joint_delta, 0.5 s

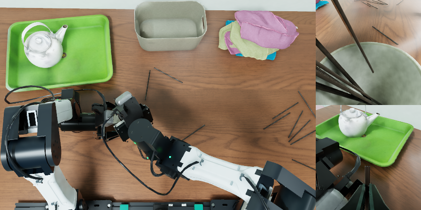R joints 60 94 49 24 21 8, 290 124 182, 75 57 -34, 61 -80 -1, 3. L joints 6 114 48 -37 76 103, 274 118 63, 6 -97 -23, -100 -6 0, 66. Camera 44 39 904, 33 -3 -94, -1 -100 3

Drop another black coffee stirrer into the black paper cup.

R507545418629499499522 L500500500500500500499
